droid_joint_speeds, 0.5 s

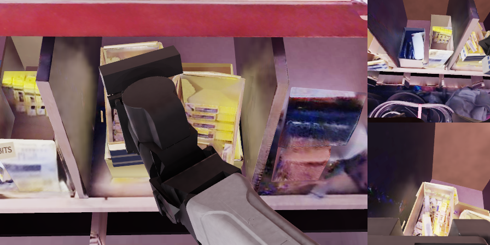R joints 29 133 102 8 12 4, 580 31 184, 88 25 -40, 28 -96 1, 19. L joints -1 72 71 -42 -1 -1, 333 247 313, 73 0 -69, 0 -100 0, 73. Camera 153 0 829, 53 -4 -84, -7 -100 1

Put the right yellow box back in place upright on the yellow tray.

[0.06, -0.09, -0.15, -0.11, 0.39, 0.19, 0.72, 0.00, 0.00, 0.00, 0.00, 0.00, 0.00, 0.00]
